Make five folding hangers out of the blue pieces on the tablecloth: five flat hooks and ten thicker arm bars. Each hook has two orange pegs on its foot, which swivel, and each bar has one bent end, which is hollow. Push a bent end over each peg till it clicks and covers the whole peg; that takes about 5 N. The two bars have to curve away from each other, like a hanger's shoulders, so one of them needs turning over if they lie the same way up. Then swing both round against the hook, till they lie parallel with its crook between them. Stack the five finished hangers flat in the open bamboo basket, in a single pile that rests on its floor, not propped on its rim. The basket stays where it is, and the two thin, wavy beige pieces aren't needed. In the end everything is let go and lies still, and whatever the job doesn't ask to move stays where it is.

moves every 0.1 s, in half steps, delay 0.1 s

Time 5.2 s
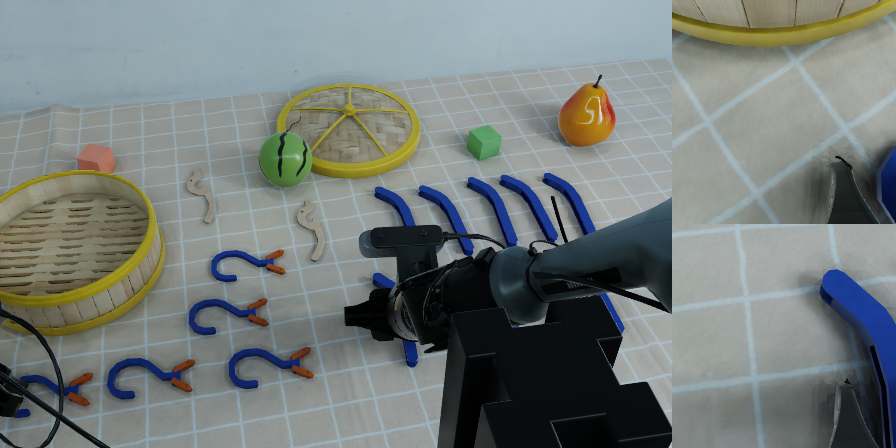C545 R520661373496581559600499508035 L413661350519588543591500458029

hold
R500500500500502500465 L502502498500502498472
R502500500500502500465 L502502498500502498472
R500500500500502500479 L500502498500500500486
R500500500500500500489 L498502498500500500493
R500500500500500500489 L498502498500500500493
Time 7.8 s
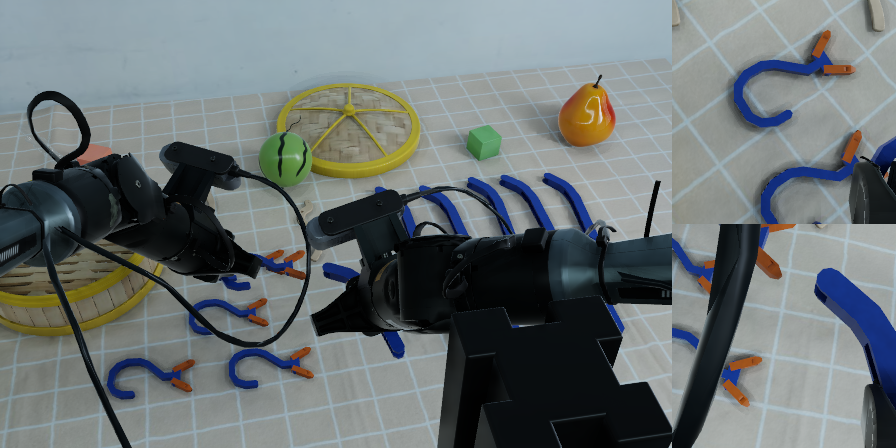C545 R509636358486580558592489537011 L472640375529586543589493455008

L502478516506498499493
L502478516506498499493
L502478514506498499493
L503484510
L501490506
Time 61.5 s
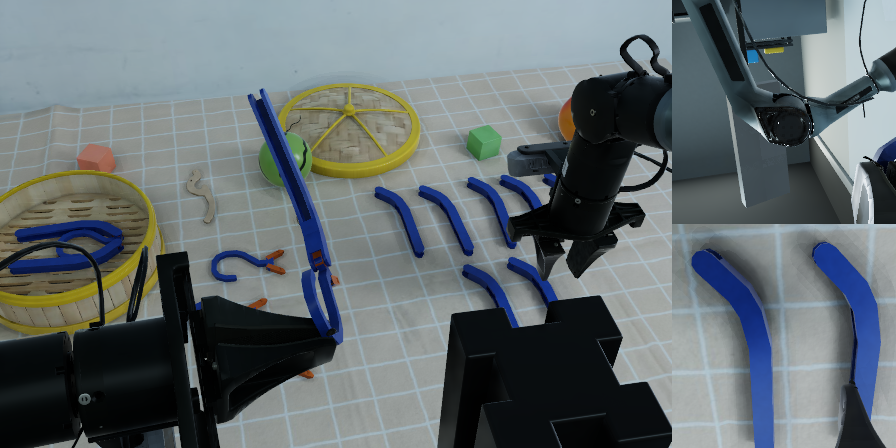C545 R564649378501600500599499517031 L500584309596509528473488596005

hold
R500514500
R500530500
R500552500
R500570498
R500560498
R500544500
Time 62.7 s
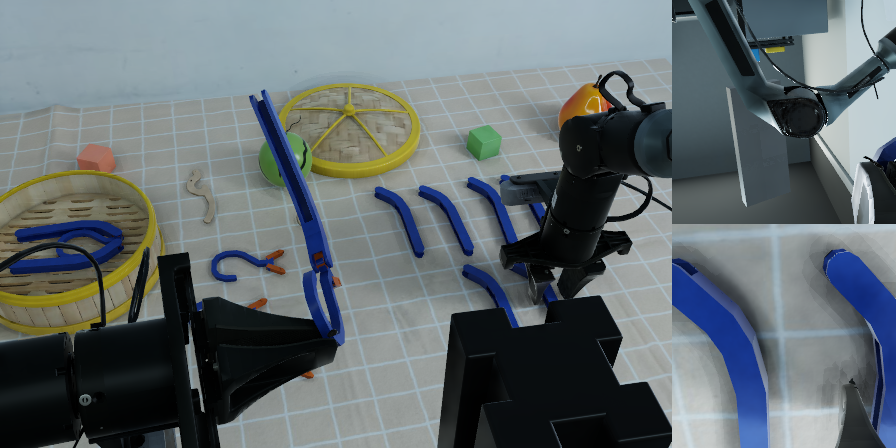C545 R564660378501600499599499517031 L500584309596509528473489596005

R501506496
R500506498
hold
hold
hold
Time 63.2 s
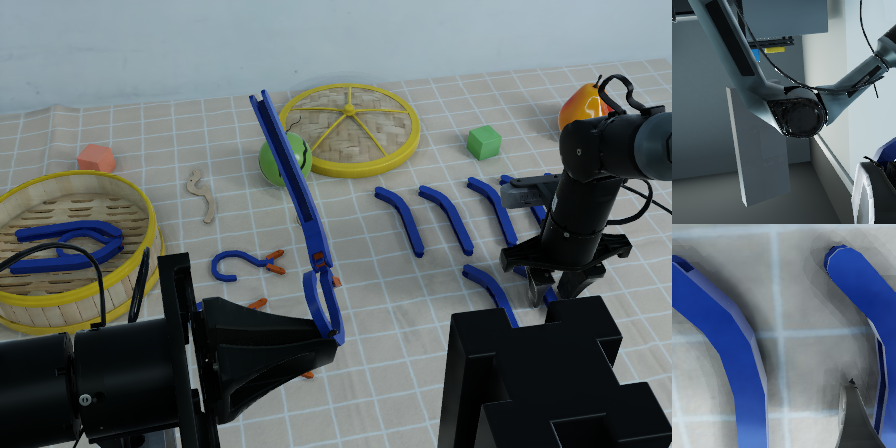C545 R565661378501600499599499517031 L500584309596509528473489596005

hold
R500500500500500500468
R500500500500500500468
R500500500500500500482
R500500500500500500489
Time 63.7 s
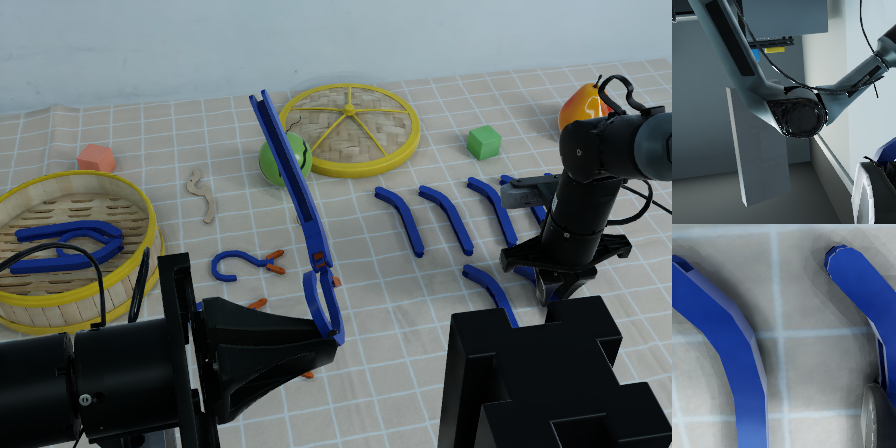C545 R565661378501600499599499517011 L500584309596509528473489596005

R500500500500500500489
R500500500500500500489
R500478500
R500458498
R493436495499496504490
R485418494501492508490
R459420476503474525490
R437430459503460539490
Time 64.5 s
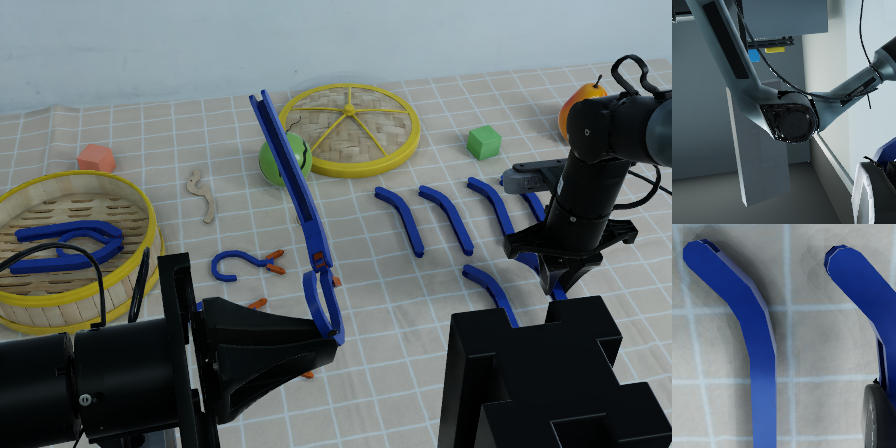C545 R562652377497600499598503522012 L500584309596509528473489596005

R406428436508440558490
R385424417512426570490
R370414407523418580490
R362408403532416585490
R360404403542420587490
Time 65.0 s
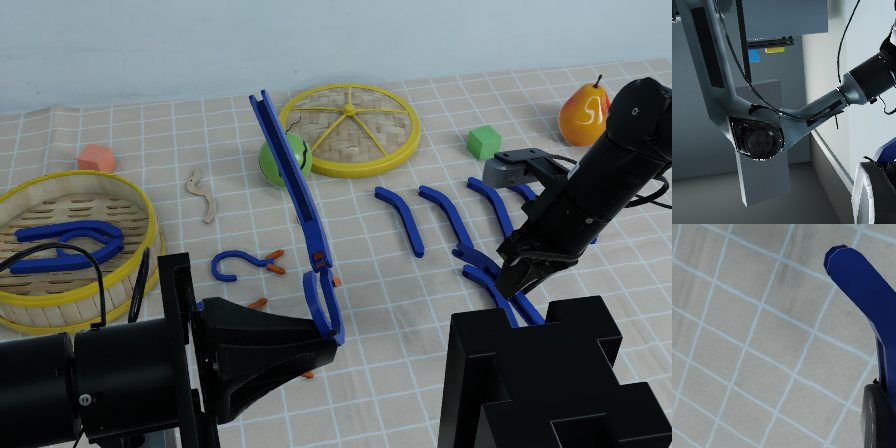C545 R540638361451587496565539565012 L500584309596509528473489596005

R359402401550422588490
R362402403556430585490
R370404407559438581490
R396416424553454568490 L501506506502500502495
R416428439545464555490 L502512512501502504495
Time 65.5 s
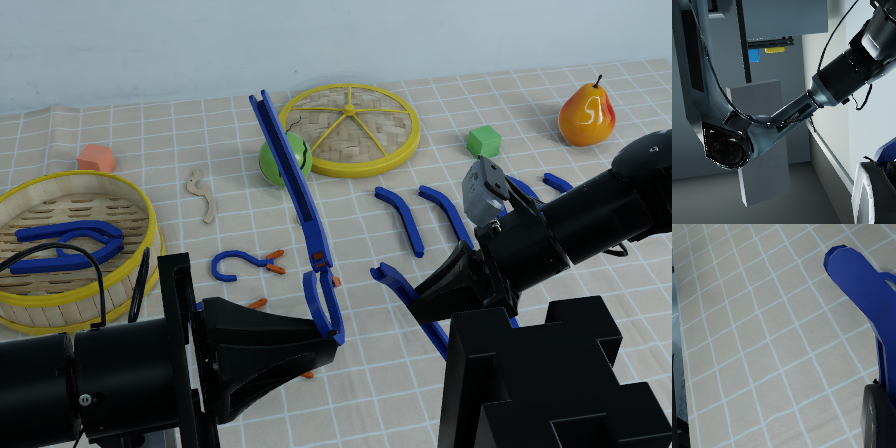C545 R513622343415552489505528596012 L500584309596509527474489596005

R447448460529478537490 L504516515503502505495
R469462473517486523490 L505520519503504505496
R486474482506492513490 L504516515503502505496
R492480487503494508490 L503510510
R496482487501496508490 L501506506
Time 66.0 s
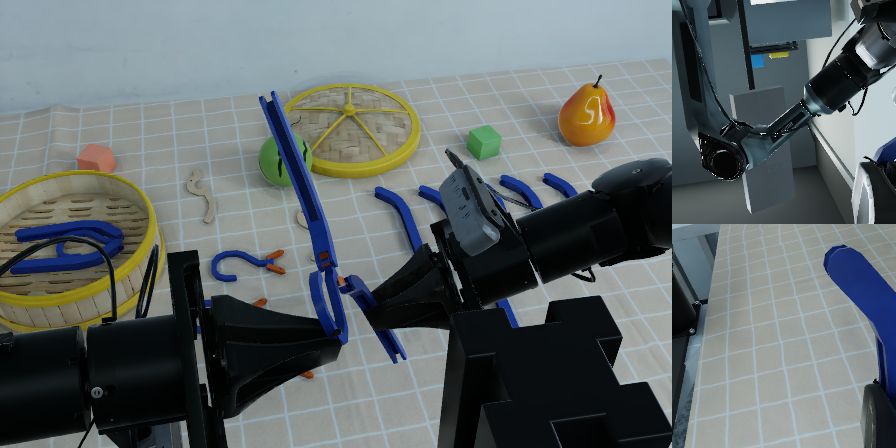C545 R507617340410541488494515599012 L501586311596510526476487596005

R496484487501496506490 L499506508
R495484489499496506490 L499506508
R495482489499496506490 L499504508
R497486492 L499504506
R499490496 L499502504
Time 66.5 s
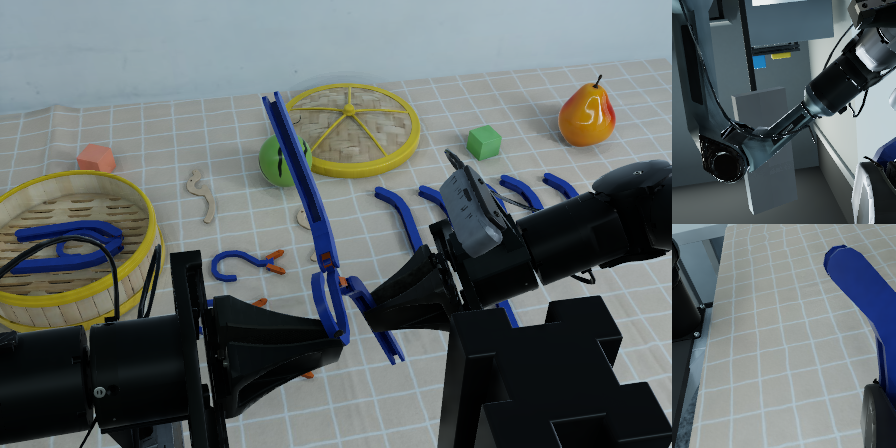C545 R506616339409539487492516598012 L501586311596511526476486596005

R498494498
hold
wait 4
L499502504498500498496
L501504506494500497496
L503504508492500497496
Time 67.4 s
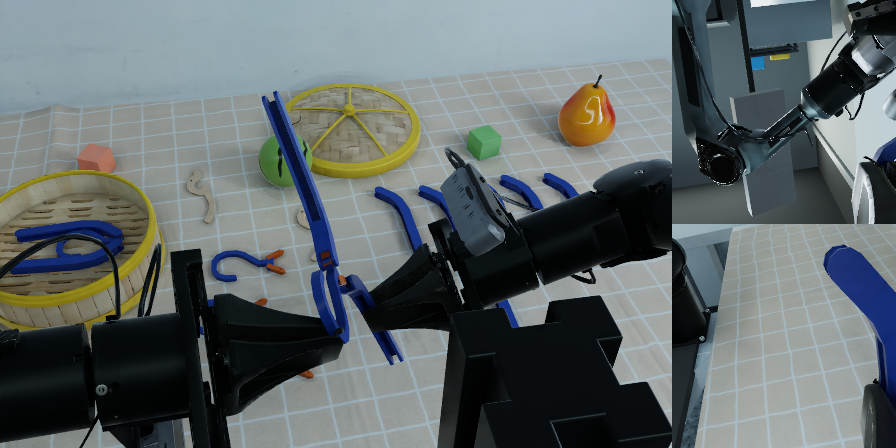C545 R506615338409538486491516598012 L501587312596511526475487596005

L503506507490500497496
L501504504492500497496
L500504502494500497496
L500502500
hold
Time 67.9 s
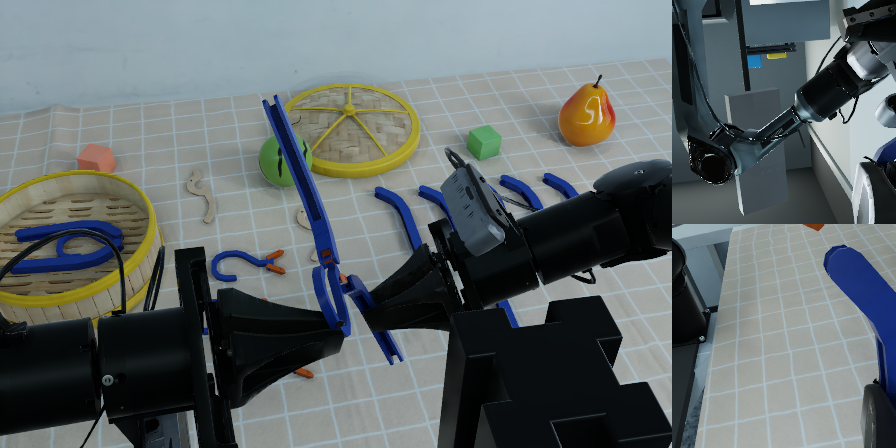C545 R506615338409538486491516598012 L501588313596510526475490596005

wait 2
L502504502498502500496
L501506506502502502496
L501506506
L501504504
L501502504
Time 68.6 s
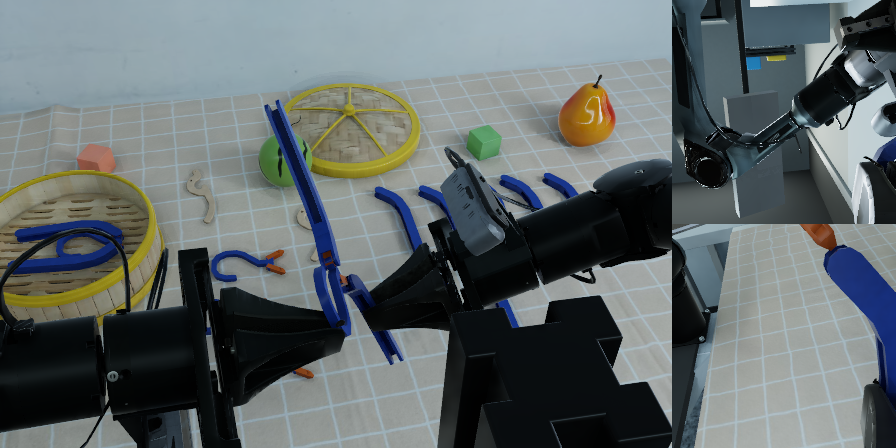C545 R506615338409538486491516598012 L501589315596511526475491596005

L501502504
L504502503
L504502503
L502502502
L502504502
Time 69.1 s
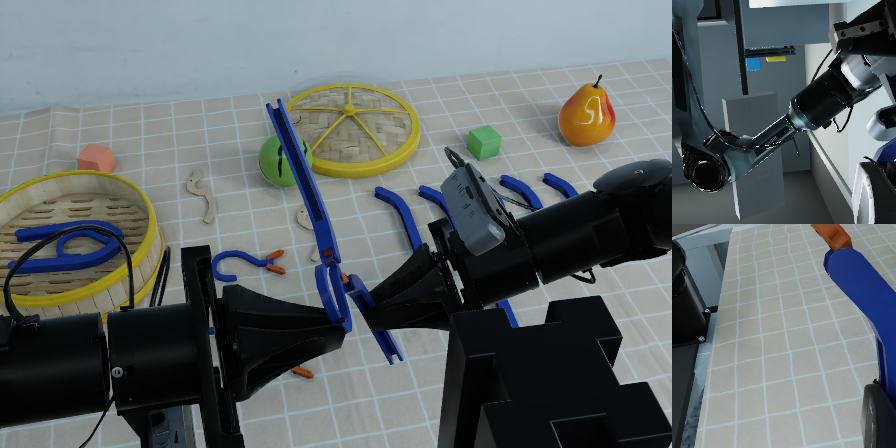C545 R506615338409538486491516598012 L501590316596511526475491596005

L502504502
L502506502500502502496
L503508505
L503506505
L503508505
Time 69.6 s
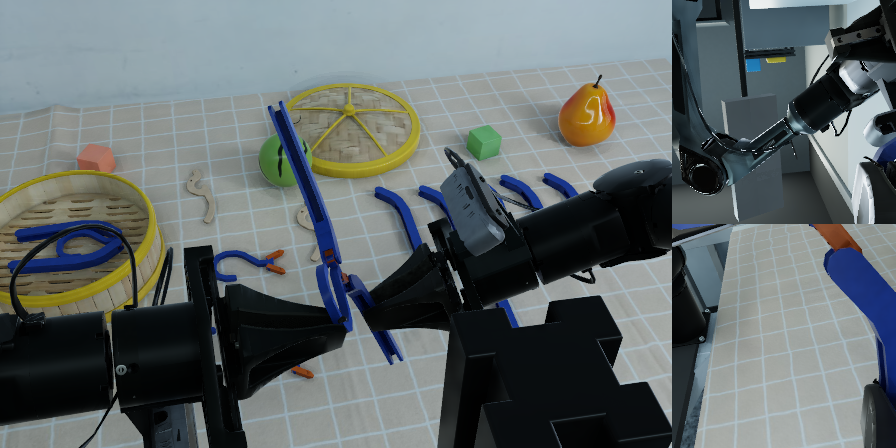C545 R506615338409539486492516598012 L502591317596511526475491596005

L503510507502504502496
R499496496498502500490 L503510505
R497492492496506499490 L502506502
R493482481495502503490 L499512506495500503496
R492478475495498507490 L497520510495496507496
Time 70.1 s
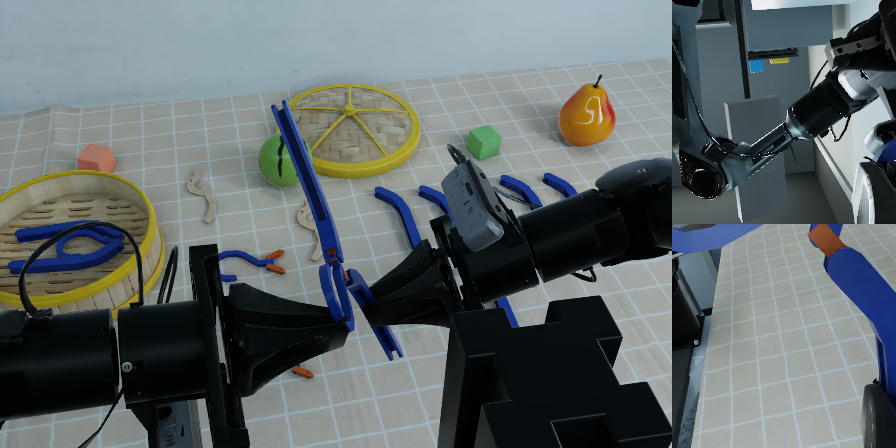C545 R506614338408538488494516599012 L502592317596511525476490597005

R492478471497494510490 L494528513493494509496
R489468462498490514490 L493536517490492511496
R490464460498488514490 L491540519490492513496
R490462458500486514490 L491544519488490512496
R490464460500486512490 L491542519488490512496
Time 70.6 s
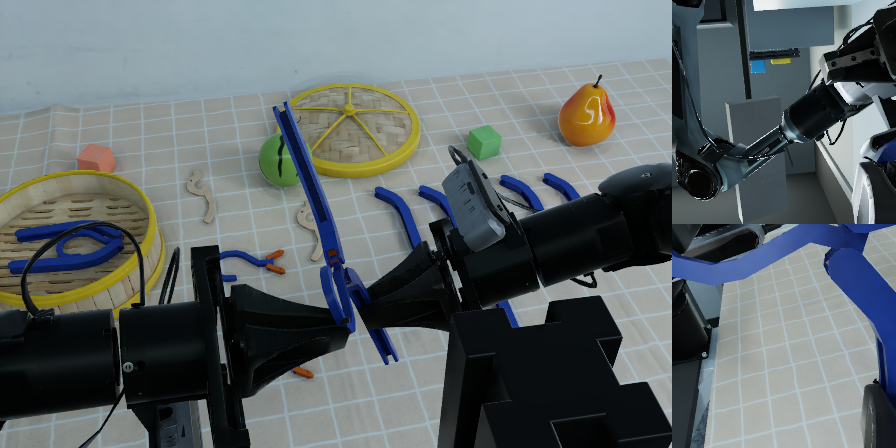C545 R505613337407536488495518598012 L502592317596512524477491597005

R492464460500486512490 L491542519490490513496
R492464460500484512490 L489542519488490512496
R490464460500484512490 L489542519488490512496
R496482475501490508490 L494526511493494509496
R499498490500496502490 L497508504497498504496
R502508498500500498490 L500498498500500502496
R507518507499502496490 L501488492502502500496
R507518507 L501490494
R507518507 L501492496500502500496
R504516503 L500496498
R504512501 L500498500
R502510498 L500500502502500502496
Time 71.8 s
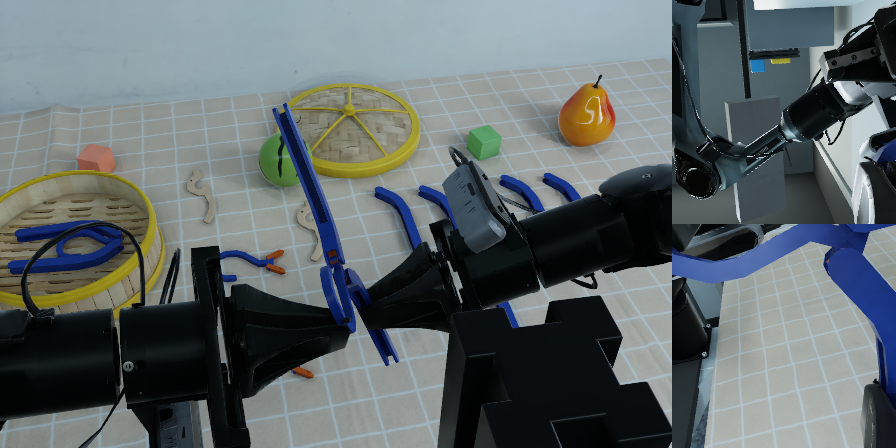C545 R505613337408536488495518598012 L502592317596512524477492597005

R503506496498500498490 L500502502
R503508496
R504508499
R504508501
R504508499
R504508499
R502508498
R502508500
R502506500
R502506500
R502506500
R502504500
hold
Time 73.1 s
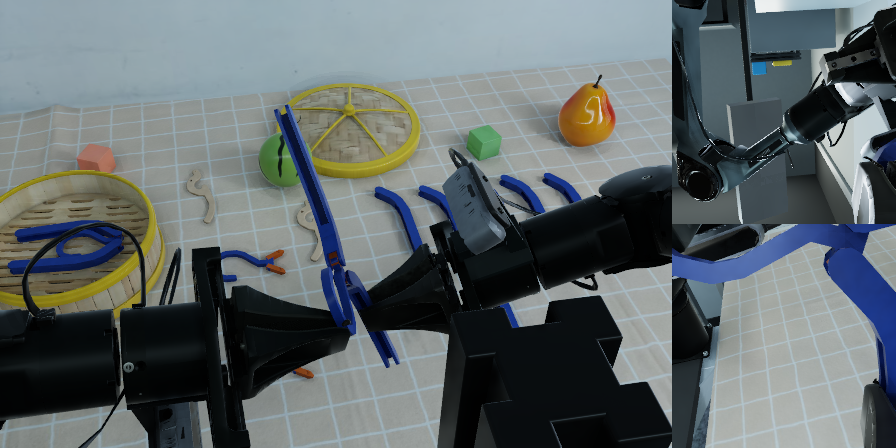C545 R505613337408536488495519598012 L502592317596512524477492597005

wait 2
R500502500502500500521 L500500502
R500500500502500500521
R500500500502500500515
hold
R514492502
R530486504
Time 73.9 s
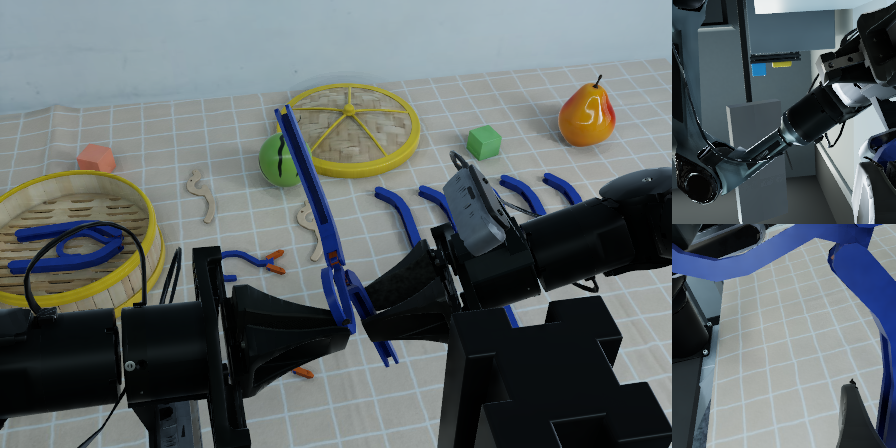C545 R506614337408537489495519598031 L502593318596513524477491597005

R541482498516502490540
R544478488527502480540
R530484486525502479540 L500500500500500500496
R517494492521504483535 L500500498502500502496
R504498501512504490522 L498500498513502508496
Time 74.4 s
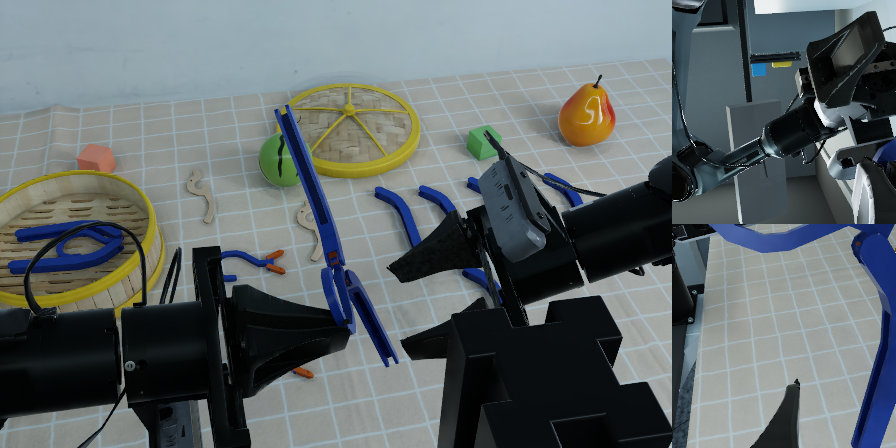C545 R513610335412547496497503600090 L502593318596513524477491597005

R500496502505504497509 L497502495524502514496
R497496504 L492504489545506525496
R497494504 L488504484562508535496
R497496504 L482506483582512546496
R498496502 L478508485595514556496
